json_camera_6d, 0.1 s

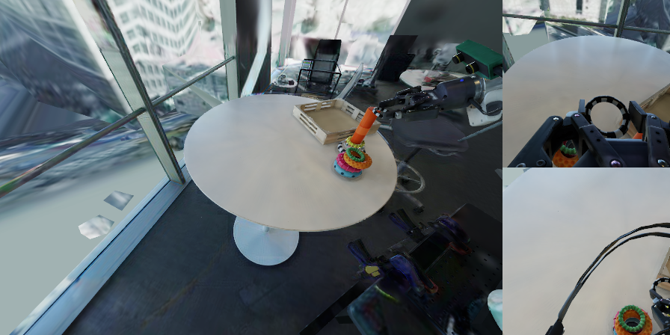R 396 -171 502, -86 11 51, 29 -72 64, 59. Camera 466, 2 -69 -72
{"arm": {"position": [0.396, -0.171, 0.502], "rotation": [-0.430, -0.689, -0.584, 0.287, -0.717, 0.635], "gripper": 0.059}}

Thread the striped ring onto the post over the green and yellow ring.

{"arm": {"position": [0.405, -0.204, 0.515], "rotation": [-0.472, -0.691, -0.547, 0.260, -0.702, 0.663], "gripper": 0.045}}
